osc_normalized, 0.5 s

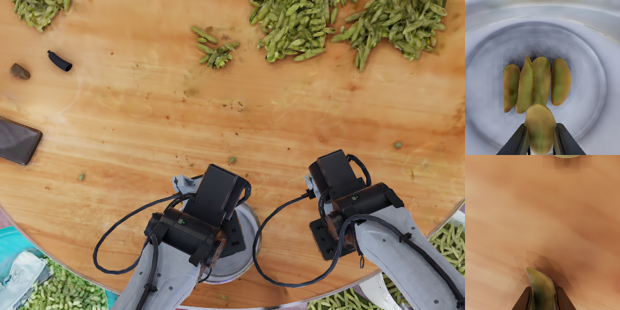R 266 -108 17, -4 -2 -100, 38 -92 0, 13. L 259 103 62, 10 -6 -99, 28 -96 8, 18. Camera 192 28 836, 26 6 -96, 2 -100 -6

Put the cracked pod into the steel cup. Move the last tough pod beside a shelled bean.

[-0.005, 0.000, -0.035, -0.006, -0.004, -0.001, 0.82, 0.000, -0.001, -0.087, 0.003, -0.015, -0.030, 0.71]
